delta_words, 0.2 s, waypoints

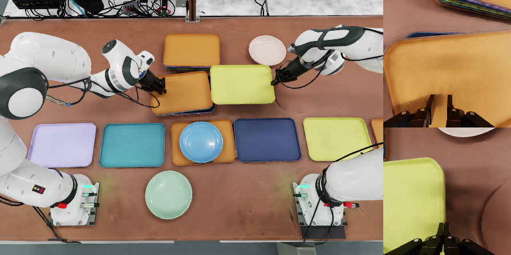R 387 947 592, -44 90 -1, 90 44 1, 4. L -150 982 567, 43 90 1, 90 -43 2, 21. Camera 1043, -1 93 36, 100 1 0

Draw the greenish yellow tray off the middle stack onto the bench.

R right 97 up 9 near 15 tipright 1 close 4 L right 2 down 10 away 2 tipaway 0 open 1
